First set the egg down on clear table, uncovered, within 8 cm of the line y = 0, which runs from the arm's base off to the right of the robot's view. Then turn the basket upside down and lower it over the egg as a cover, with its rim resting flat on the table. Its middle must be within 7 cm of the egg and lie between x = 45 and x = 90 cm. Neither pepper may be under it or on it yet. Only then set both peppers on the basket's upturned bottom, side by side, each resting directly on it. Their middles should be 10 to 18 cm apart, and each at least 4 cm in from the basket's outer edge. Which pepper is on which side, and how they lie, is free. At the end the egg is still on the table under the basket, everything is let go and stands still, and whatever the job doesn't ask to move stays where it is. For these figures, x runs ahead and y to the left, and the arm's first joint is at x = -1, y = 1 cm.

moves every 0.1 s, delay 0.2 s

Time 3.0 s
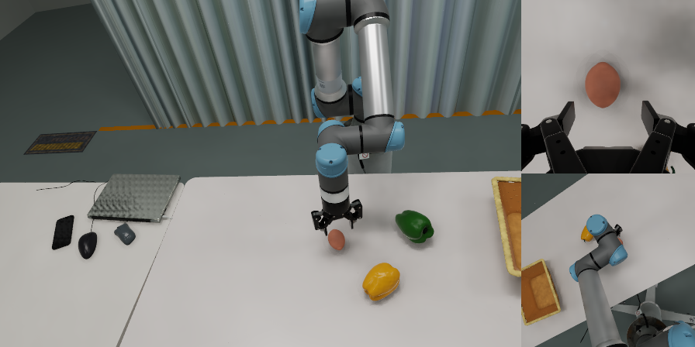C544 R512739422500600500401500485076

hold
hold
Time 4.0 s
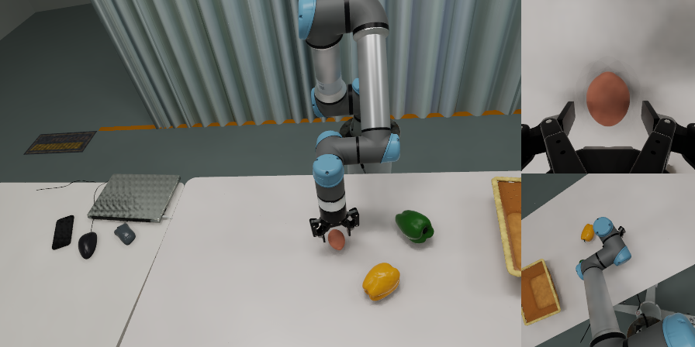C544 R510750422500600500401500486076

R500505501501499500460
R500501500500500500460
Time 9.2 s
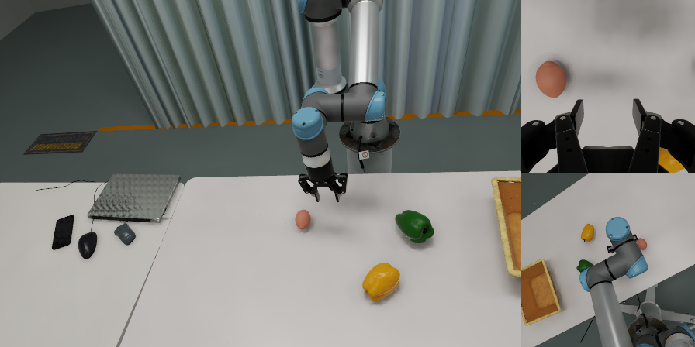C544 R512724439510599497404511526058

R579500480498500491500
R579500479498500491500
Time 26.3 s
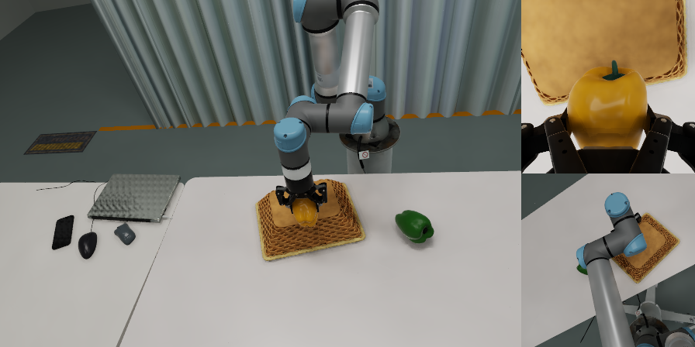C544 R488720432500600500400500507071

R470504531499491500490
R479502521499495501490
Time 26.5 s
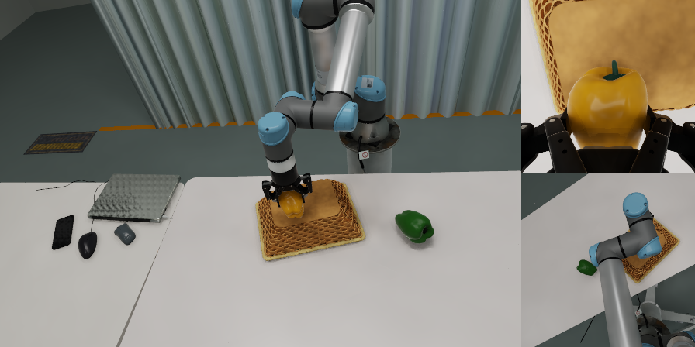C544 R479721441500600501400500495071

R491500509
R496499504
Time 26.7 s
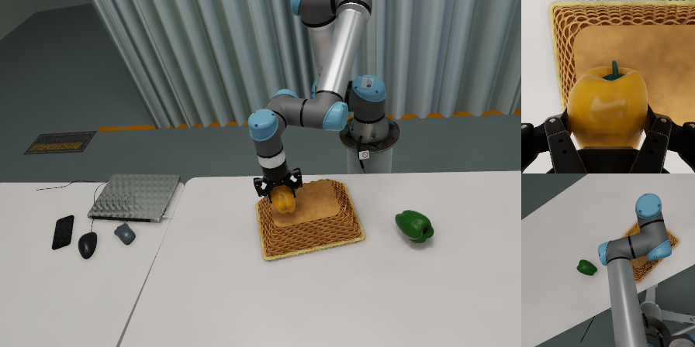C544 R474722446500600500401500489071

hold
hold
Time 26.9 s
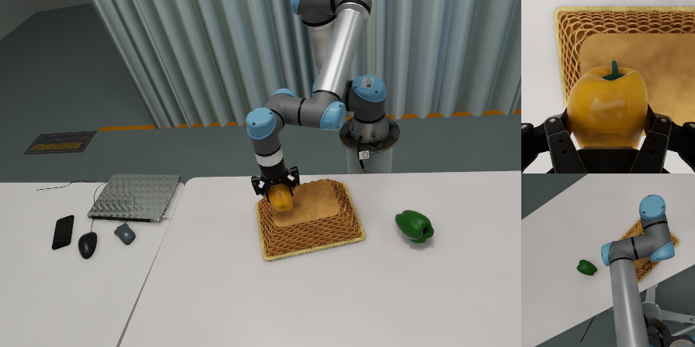C544 R472722448500600500401500488071

hold
hold
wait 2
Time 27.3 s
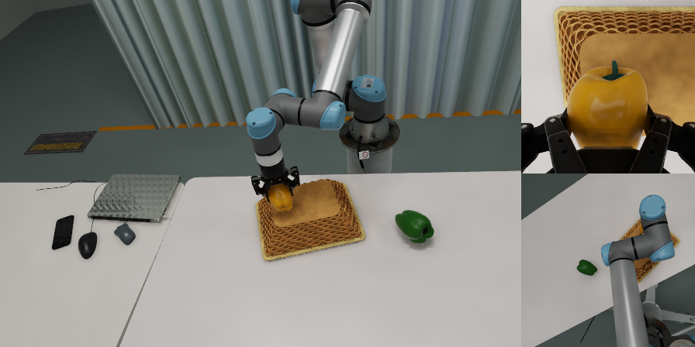C544 R472722448500600500401500488071

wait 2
R500504500
R500509500
R500514500
R500517500
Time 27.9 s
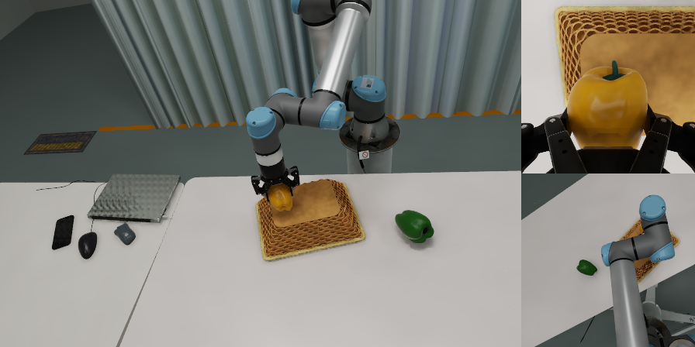C544 R472722448499600500401499488071

R500514500
R500511500
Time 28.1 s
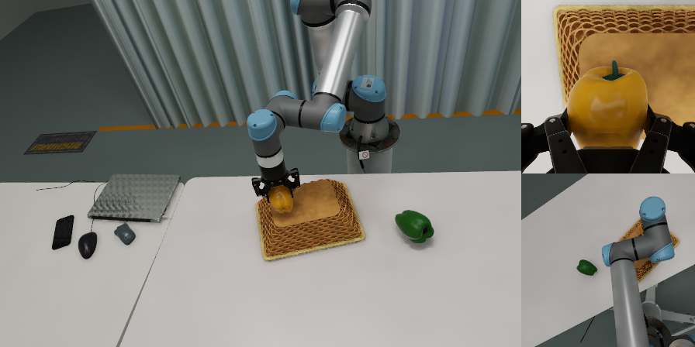C544 R472725448499600500401499488071

R500506500501500499518
R500503500501500499518
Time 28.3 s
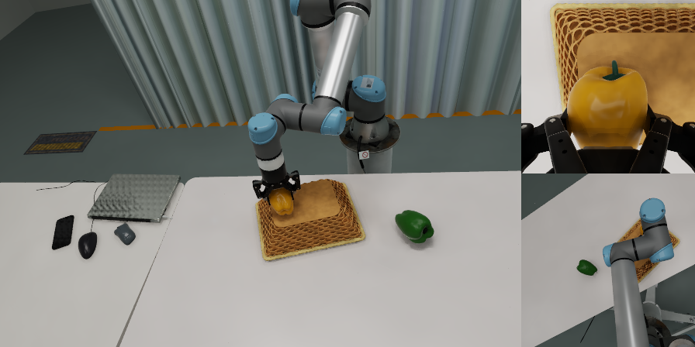C544 R472727448499600500401499488071

R500501500501500500518
R499501501500500500512
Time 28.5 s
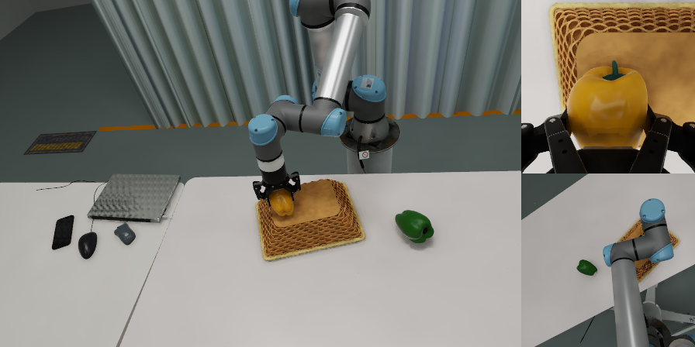C544 R472728448500600500401500488074

hold
hold
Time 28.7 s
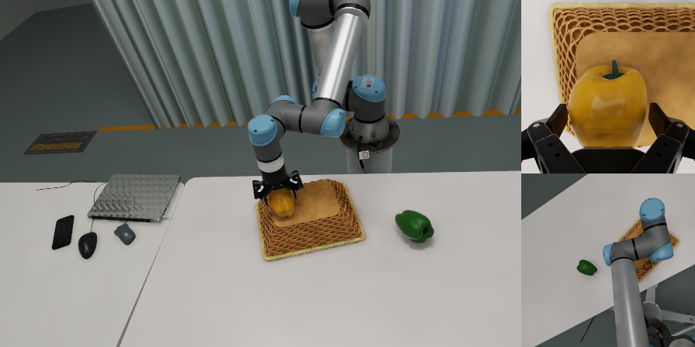C544 R472728448500600500401500488089

hold
hold
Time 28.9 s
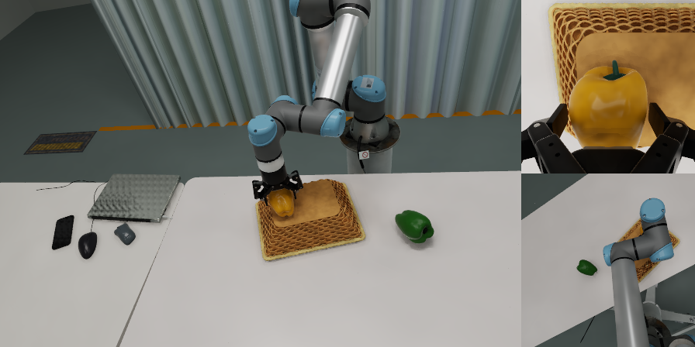C544 R472728448500600500401500488089

R500494500
R501488500
R504471499
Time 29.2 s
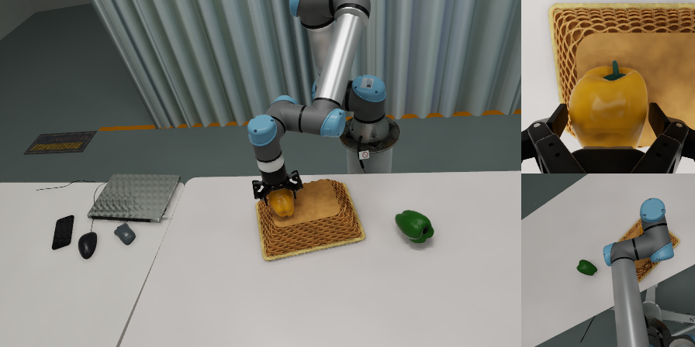C544 R472728448500600500401500488089

R507460498
R522461493500499500500
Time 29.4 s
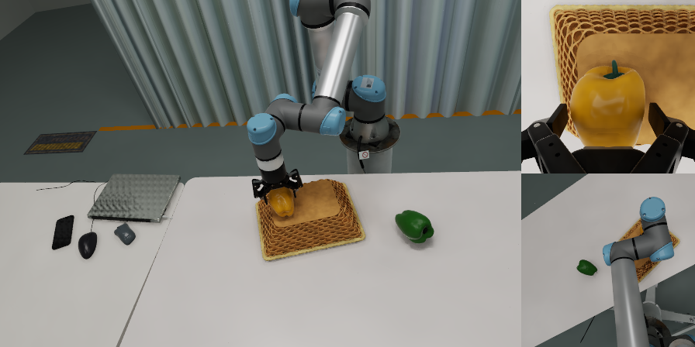C544 R472726448500600501401500488089

R534471490500498500500
R554484486500496500500
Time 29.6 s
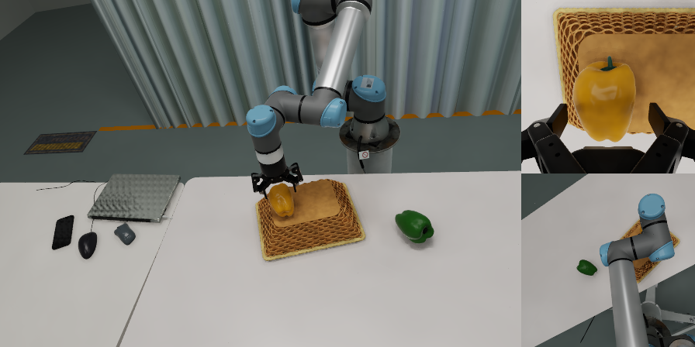C544 R474718448500600501401500488089

R565491484499495500500
R574497482499494500500
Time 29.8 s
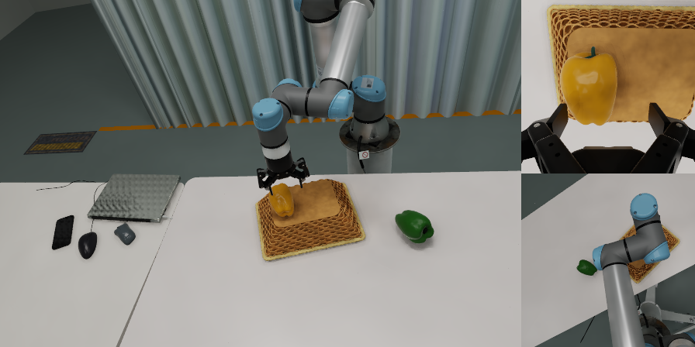C544 R481714445500600501401500487089

R574498481499494500500
R574499482500494500500
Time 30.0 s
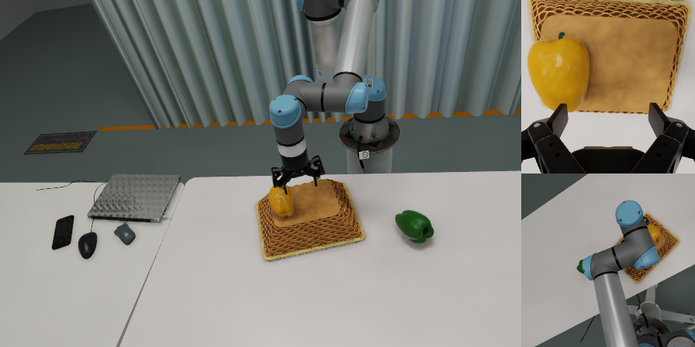C544 R493713443500600500401500483089

R574499482500494500500
R574500482500493500500
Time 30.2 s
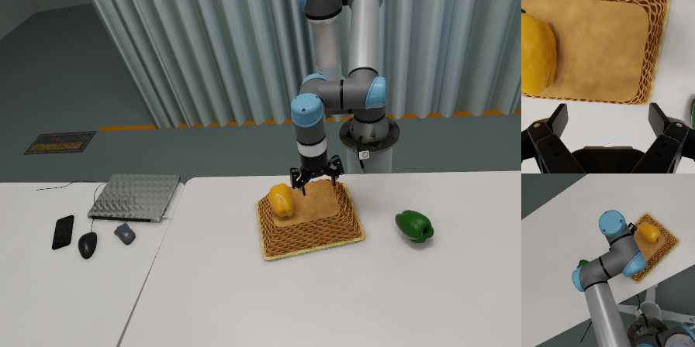C544 R506712439500600500402500480089

R574501482500493500500
R573508482500493500500
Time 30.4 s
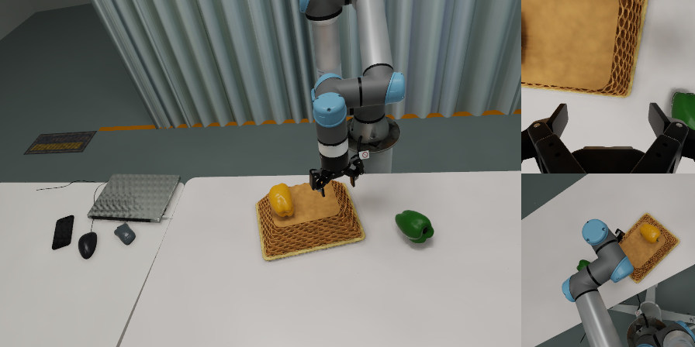C544 R519712436500600500403500476089

R572513482500494500500
R569524483500494500500
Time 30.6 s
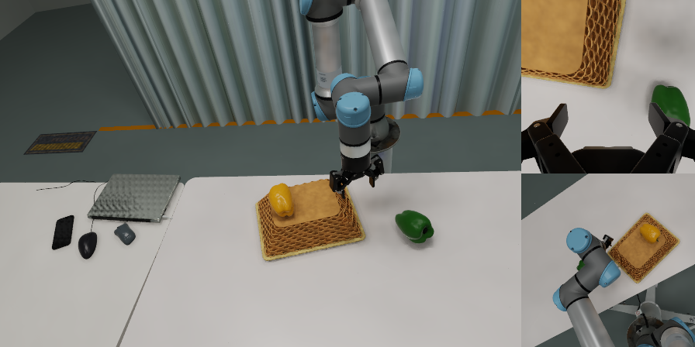C544 R533713433500600500404500472089

R567530484500495500500
R555534487500496500500
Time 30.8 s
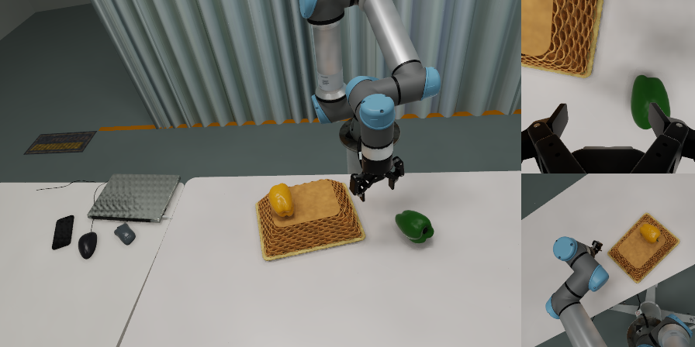C544 R545716429500600500405500468089

R545534489500497500500
R528526493
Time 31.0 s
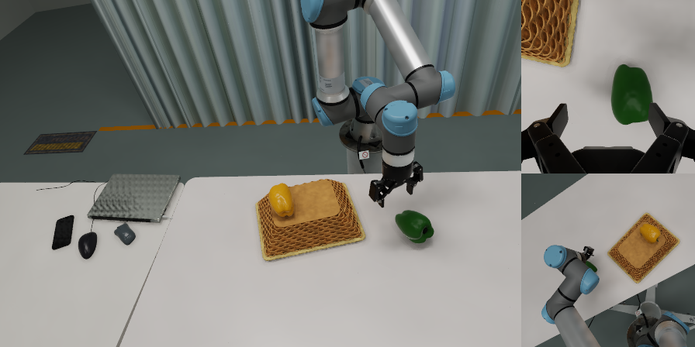C544 R557721427500600500406500465089

R519519496
R508508499
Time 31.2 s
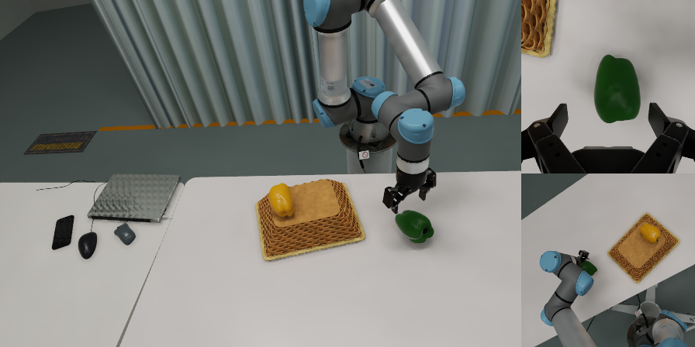C544 R564727425500600500407500463089

R504504500
hold
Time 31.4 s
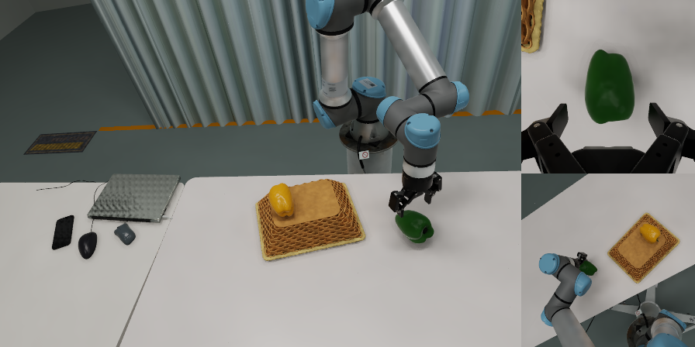C544 R567730424500600500407500463089

hold
R500507500
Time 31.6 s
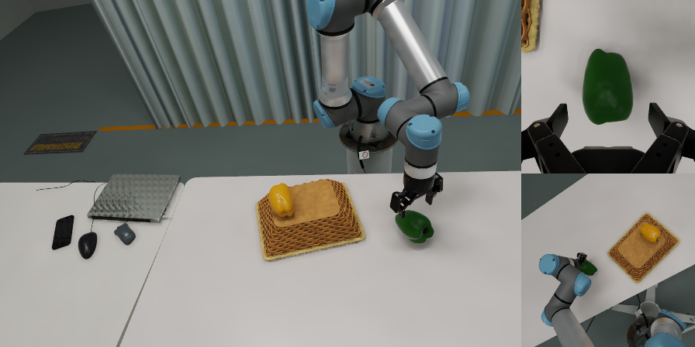C544 R568730424500600500407500463089

R500513500
R500529500
R500539500
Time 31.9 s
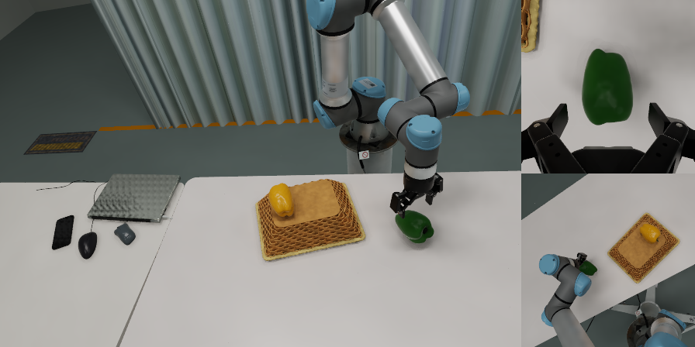C544 R568731424500600500407500463089

R500543500
R500538500
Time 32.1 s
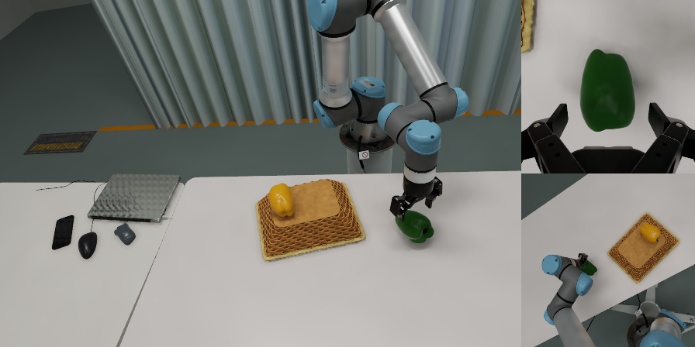C544 R568736424500600500407500463089

R500526500
R500518500
